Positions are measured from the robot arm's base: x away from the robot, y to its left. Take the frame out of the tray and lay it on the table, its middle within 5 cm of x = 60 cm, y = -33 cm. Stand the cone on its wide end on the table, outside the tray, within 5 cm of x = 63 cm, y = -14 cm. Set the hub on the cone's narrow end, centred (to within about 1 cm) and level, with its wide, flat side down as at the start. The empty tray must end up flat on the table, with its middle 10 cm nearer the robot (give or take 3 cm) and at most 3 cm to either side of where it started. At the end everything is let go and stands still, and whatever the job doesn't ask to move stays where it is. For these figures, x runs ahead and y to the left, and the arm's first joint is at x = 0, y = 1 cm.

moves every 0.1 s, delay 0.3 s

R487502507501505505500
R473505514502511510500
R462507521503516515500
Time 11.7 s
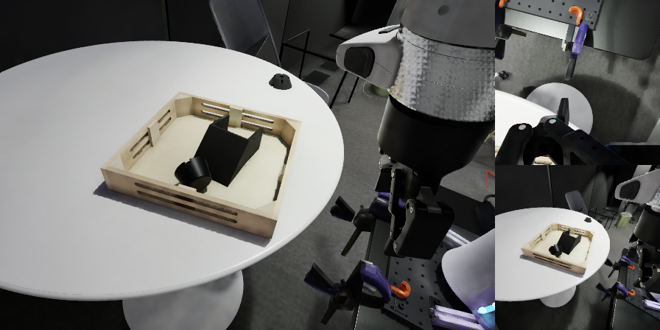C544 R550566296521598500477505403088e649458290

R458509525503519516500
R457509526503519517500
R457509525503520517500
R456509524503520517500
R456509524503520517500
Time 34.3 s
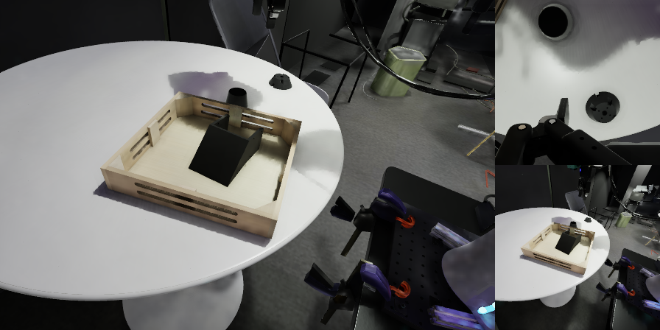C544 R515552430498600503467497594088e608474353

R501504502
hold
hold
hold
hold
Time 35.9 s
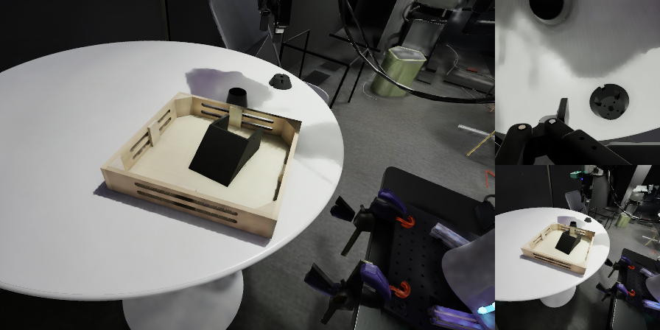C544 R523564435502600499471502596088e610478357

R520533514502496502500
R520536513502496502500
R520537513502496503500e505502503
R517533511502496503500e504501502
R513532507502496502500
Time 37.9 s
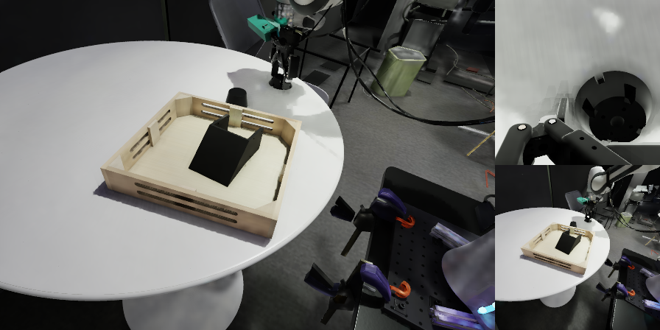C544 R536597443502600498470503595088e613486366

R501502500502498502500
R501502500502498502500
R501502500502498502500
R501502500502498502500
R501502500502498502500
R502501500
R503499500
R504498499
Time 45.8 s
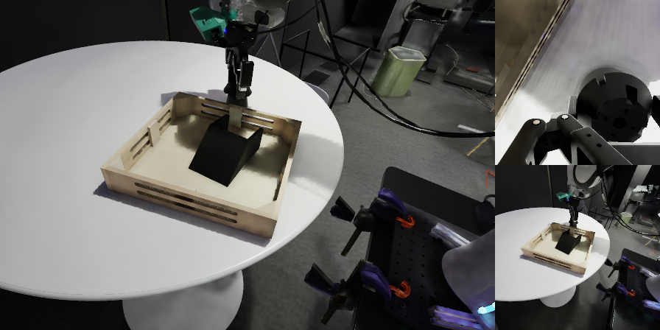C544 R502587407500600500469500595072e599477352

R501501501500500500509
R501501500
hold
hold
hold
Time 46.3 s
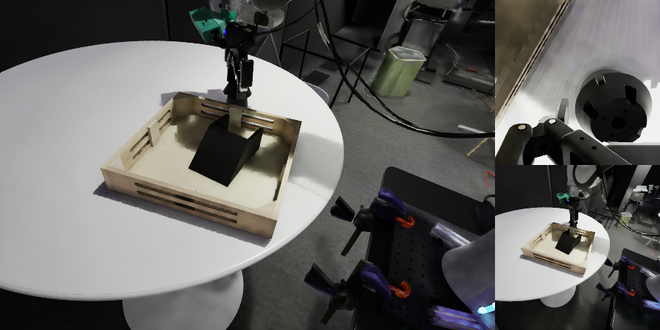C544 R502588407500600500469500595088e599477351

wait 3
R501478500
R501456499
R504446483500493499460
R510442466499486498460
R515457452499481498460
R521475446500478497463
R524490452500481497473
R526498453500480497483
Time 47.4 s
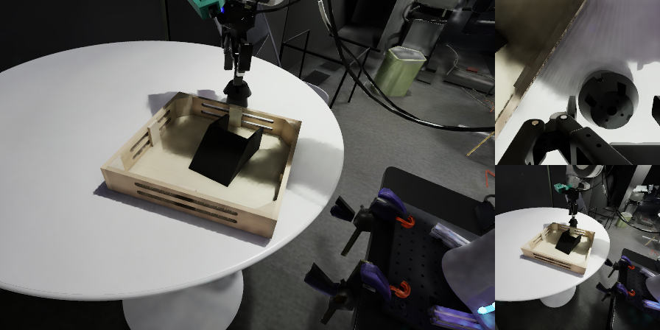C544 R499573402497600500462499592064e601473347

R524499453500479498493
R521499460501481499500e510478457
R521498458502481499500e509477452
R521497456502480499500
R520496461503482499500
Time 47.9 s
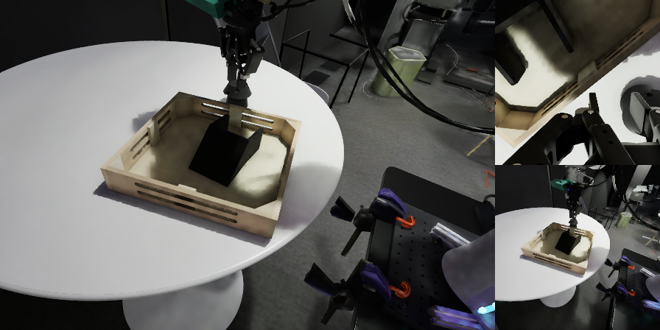C544 R502571385500600498442501581036e605465336

R520496459503481500500
R519497461503481500500
R520498464503482500500
R519499477503487499500
R518499482503488499500
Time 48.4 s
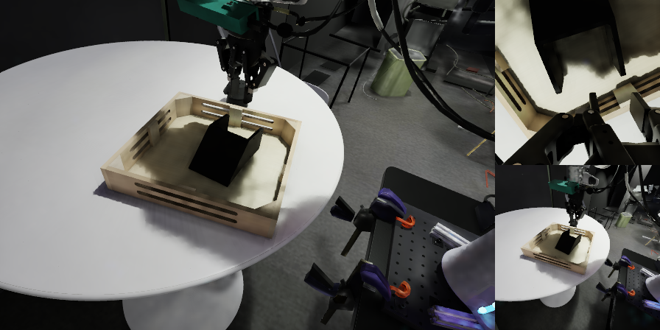C544 R505570369499600497426501567036e606460324

R516500485502489500500
R514501485502490500500
R513501486502491500500
R512500488502492500500
R511500490502492500500
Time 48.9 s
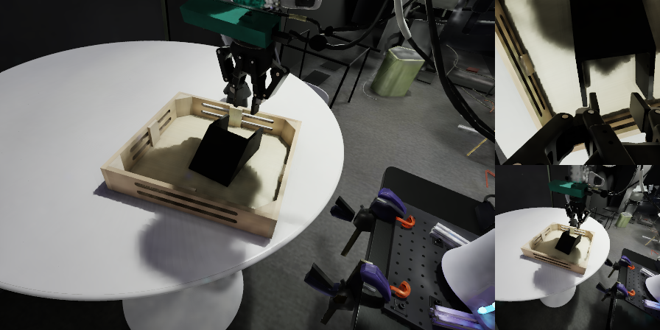C544 R507570360500600498417501556036e608458314

R511500491502493500500
R510501490502493500500
R510501490502493500500
R509501492502494499500
R508501495502496499500
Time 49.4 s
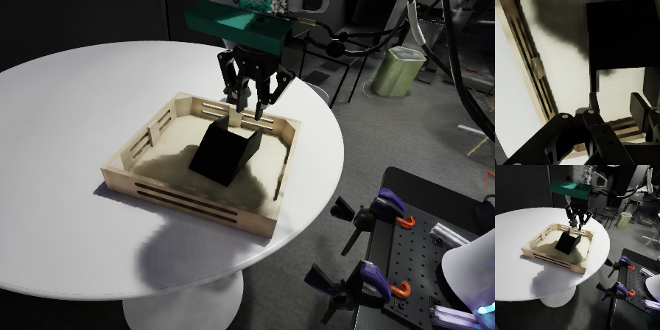C544 R509570356500600499414500551036e609457309

R507501498501497500500
R507501499501497500500
R507501499501497500500
R507501500501497500500
R507501500
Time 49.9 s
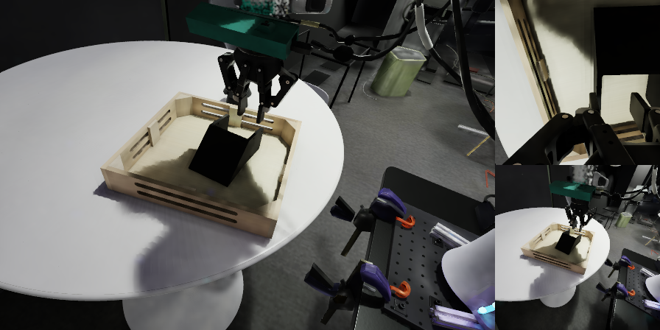C544 R509569354500600499413500549036e609457307

R507501500
R507501500
R507501500
R507501501
R506500501
R504500501
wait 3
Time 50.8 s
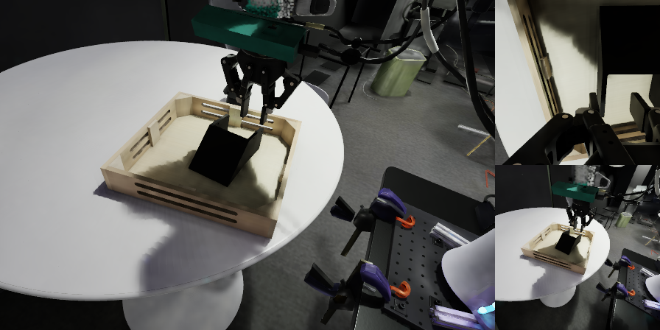C544 R511570354500600500411500546036e609457305

hold
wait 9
R499515500
R500527500
R501530501
R502532502
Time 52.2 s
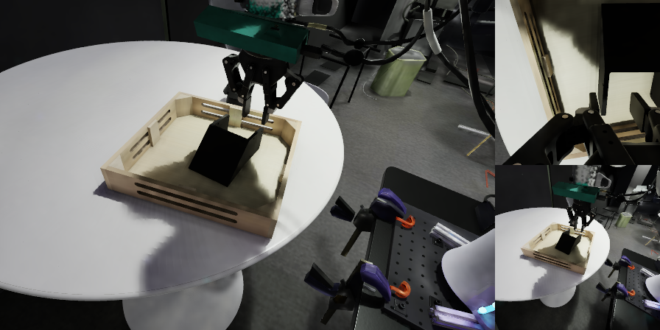C544 R511570354500600500411499546036e609457305

R501529502
R500526501
R500518500501502499500
R500516500502502499500
R501514501502502499500
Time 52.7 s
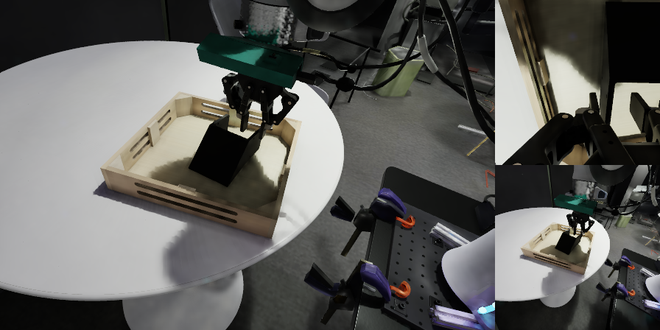C544 R511580354499600499411500545036e608457312

R501513501502502499500
R502514500502502498500
R502513500502502498500
R501513500502502499500
R501512500502502499500
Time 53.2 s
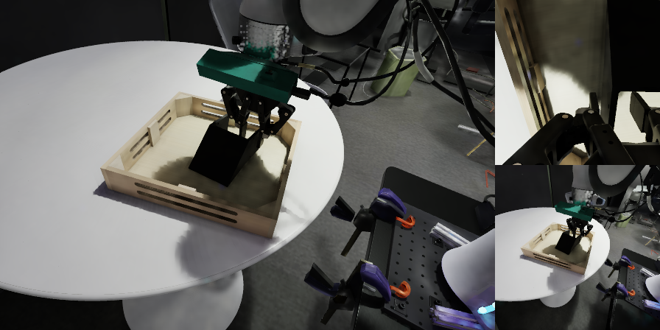C544 R511584354499600498411500545036e607458317

R501510501502502499500
R502508501502502499464
R502506501503502499464
R502504502503502499468
R502504502503502498479
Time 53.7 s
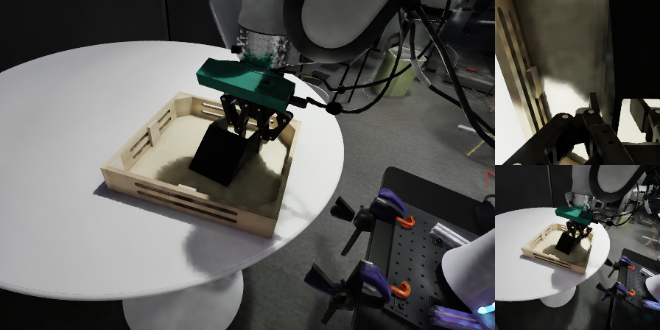C544 R511587354499600498411500545032e607459320

R502503501503502498489
R502503501503502498493
R502503501502502499493
R502503501502502499493
R502503501502502499493
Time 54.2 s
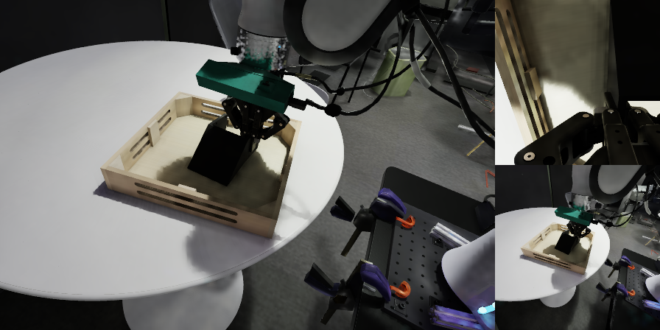C544 R511588354499600498411500545007e606459320

R502503501502502499493
R502503501502502499493
R502503501502502499493
R502503501502501499493
R503503501
R503503501
R503503501
R503503501
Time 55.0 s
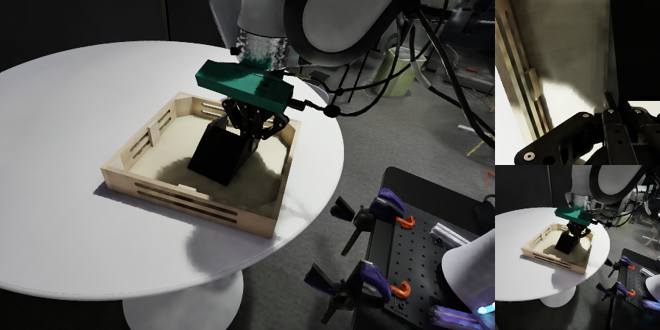C544 R511588354499600499411500546007e607459319

R503503501
R503503501
R503503501
R503483501
R503462502
R507446514
R512435526503499498493
R518447537503499497493
R521463542502498497493
R522479543500498497493
R516489530498498498493
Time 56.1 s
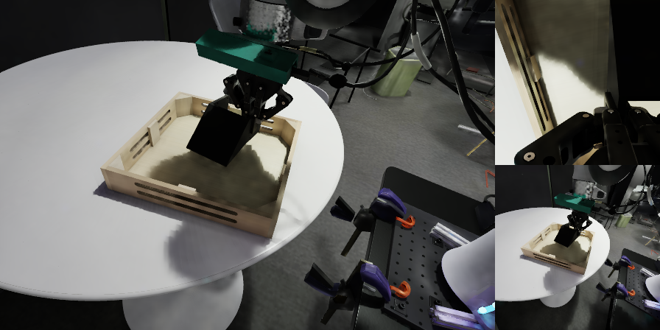C544 R511574360498600500412498548007e608457313

R515493531497498498493
R514493533497497498493
R514493540498497498493
R511493532498497498493
R511494533497497498493
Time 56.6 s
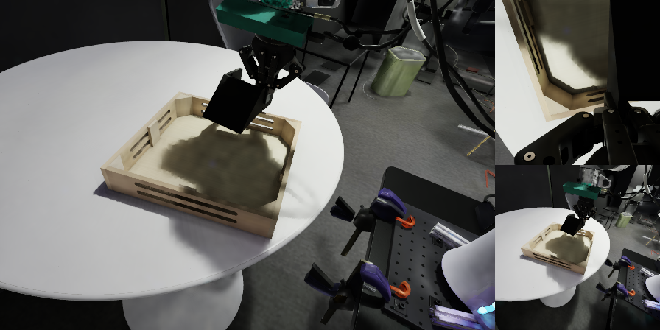C544 R517570374498600502413497549007e610457312

R512494535497497498493
R514493541498497497493
R511494532498497498493
R511494534497497498493
R511494536497497498493
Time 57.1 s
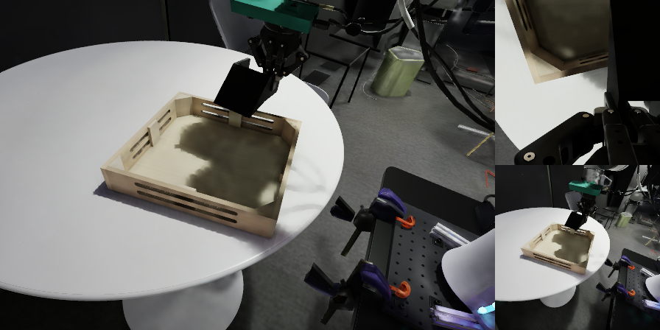C544 R522569388498600502413497549007e611458319

R513493542498497498493
R510493533498497498493
R511494534497497498493
R512494536497497498493
R514493542498497498493e498510526
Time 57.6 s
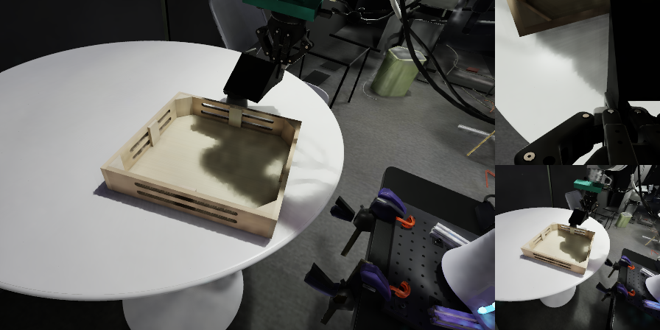C544 R526569402498600502413497549007e612460327

R511493534498497498493e498509520
R511494535498497498493
R510494535498496497493
R511493541498496497493
R508494532498497498493
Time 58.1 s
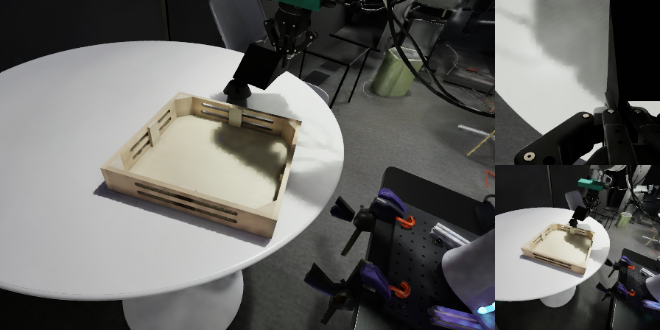C544 R530568416498600502413497550007e613463335

R509498534497497498493
R510501536497497498493
R512503541498497498493
R511512541498497498493
R510522538498497498493
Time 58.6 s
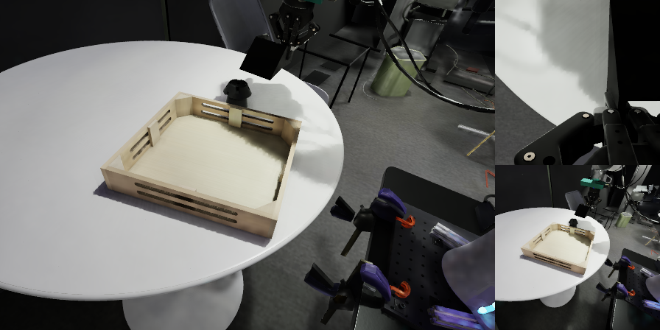C544 R534568428498600502413498549007e613467343

R508525531497497498493
R504528522498497498493
R500526516499497499493
R498522511500497499493
R497517509500497499493e491509508
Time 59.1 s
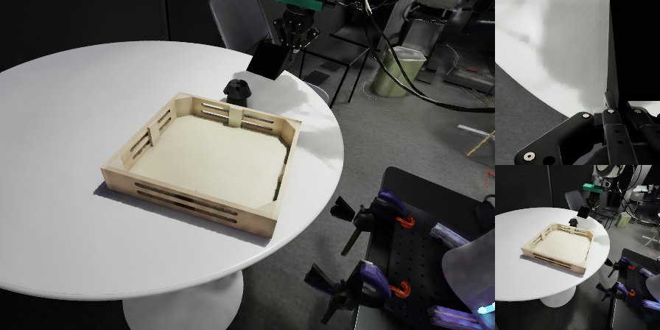C544 R539577441499600500413499549007e613473352

R498512508e491507505
R498508508
R497506506
R497505506
R498505506
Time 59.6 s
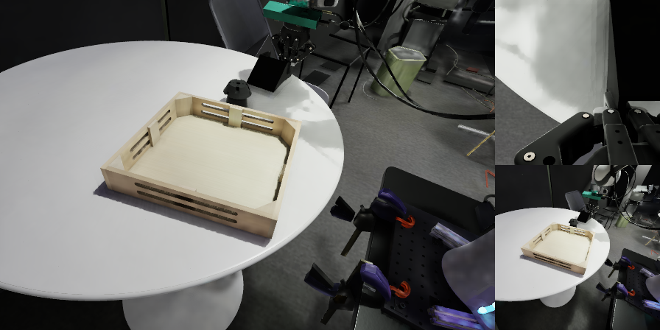C544 R539586443500600499413501549007e611477357

R498505505
R498505505
R498503505501497500493
R499502504501497500493
R499502504501497500493
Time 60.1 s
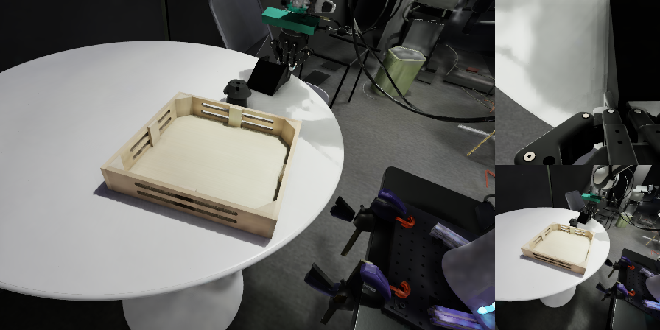C544 R539588443500600499413500549007e611478358

R499502504
R499502503
R499502503
R499502503
R500502503
R500502503
R500502503
R500502503
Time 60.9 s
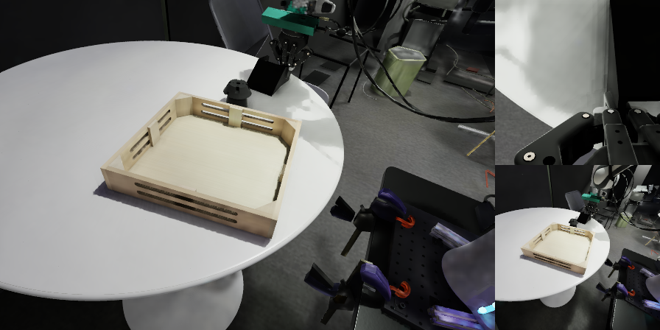C544 R539588443499600500413500548007e611478358

R500502503
R500502503
R500502503
R500502503
R500502502
R501501502
R501501502
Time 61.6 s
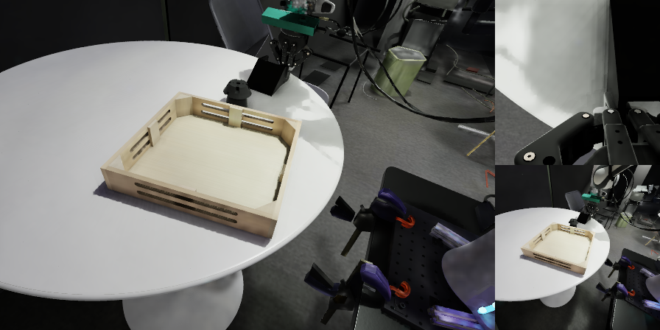C544 R538588444499600500412500547007e610478358

R501501502
R501501502500500499529
R501502501500500499529
R501501501500500500527
R500499501500500500517
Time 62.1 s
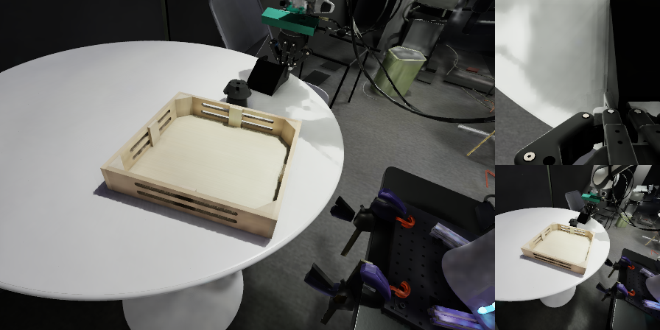C544 R538588444500600500412500547008e610478358

R500497501500500500508
R500495501
R500495501
R500495501
R500495500
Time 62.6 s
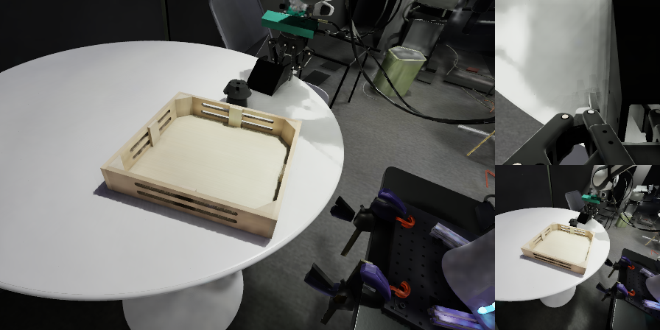C544 R538590444500600500412500547036e610478358

R500495500
R500496500
R500496499
R500472499
R500447499
R500431484499499499510
R500422466498499499510
R500441449498498499507
R502463439497498499500
R506484434497498498500
R511496444497499498500
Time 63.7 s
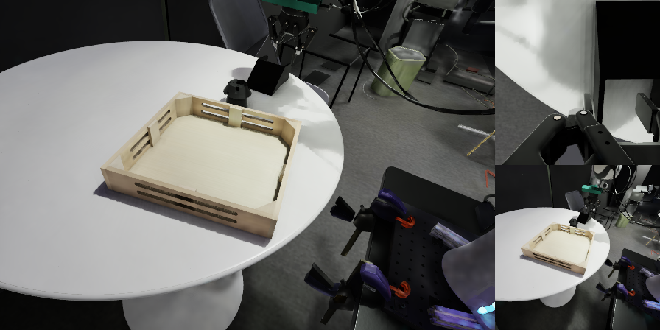C544 R535571443498600503411497545046e610474352

R511499446498499498500
R509500446499499499500
R506500443499499500500
R507499451
R508498450500499500500
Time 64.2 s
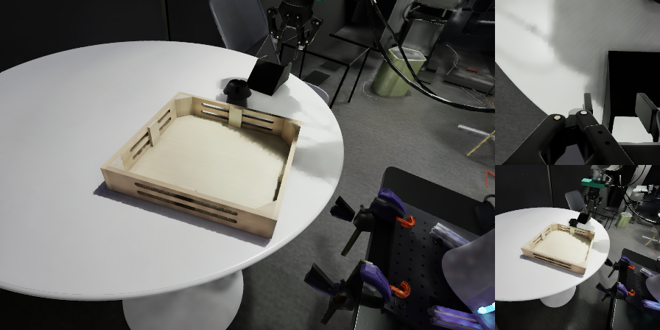C544 R534568426500600500409500542046e611466340

R508498449501499499500
R507499445501498499500
R508499453
R508499452501499499500
R508500450501499500500
